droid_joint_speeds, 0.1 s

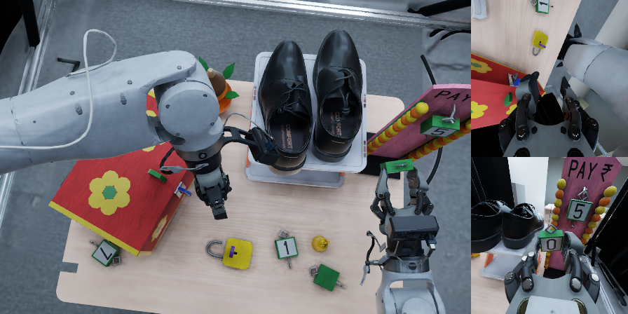R joints -115 -74 96 -114 -83 -5 -19, 406 -278 257, 97 16 16, 13 -98 15, 46. L joints -10 -64 13 -88 -31 -10 -80, 309 41 258, -47 -21 -86, -78 -37 51, 38. Camera 230 0 943, 24 3 -97, 12 -99 0

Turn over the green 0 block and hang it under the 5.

[0.28, -0.18, 0.08, -0.04, 0.32, 0.19, 0.77, 0.74, -0.10, -0.09, 0.10, -0.14, 0.46, -0.27, -0.01, 0.72]
